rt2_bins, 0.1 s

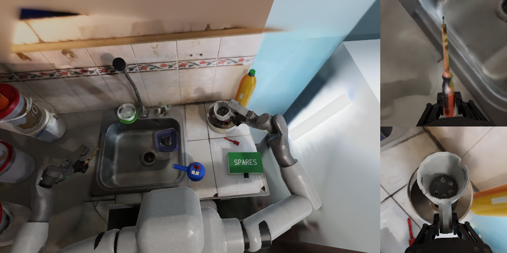R 524 -293 356, 60 30 -74, 72 -60 34, 20. L 370 508 234, 46 -3 -89, -55 -80 -25, 20. Camera 42 -45 1238, 45 -2 -89, -8 -100 -2

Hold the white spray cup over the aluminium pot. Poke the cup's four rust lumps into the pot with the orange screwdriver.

0 128 128 128 128 128 128 255 116 134 123 114 130 145 255
